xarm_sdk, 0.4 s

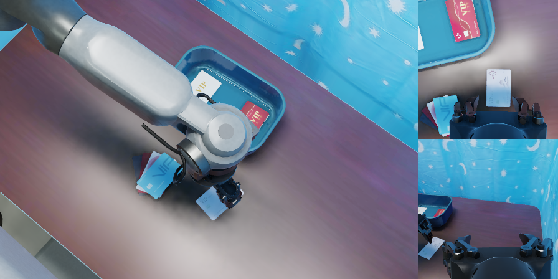R 295 -335 228, 78 22 -59, 27 -96 0, 89. L 357 -66 60, 0 -1 -100, -13 -99 1, 65. Camera 166 -211 1092, 24 20 -95, 64 -77 0
right.set_servo_cartesian([295.1, -335.1, 227.8, -179.8, -54.0, 15.7])
right.set_gripper_position(850)
left.set_servo_cartesian([356.7, -66.0, 60.3, 179.4, 0.2, -7.5])
left.set_gripper_position(615)

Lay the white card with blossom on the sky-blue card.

left.set_servo_cartesian([360.8, -74.6, 61.3, 179.5, -0.4, -8.5])
left.set_gripper_position(624)
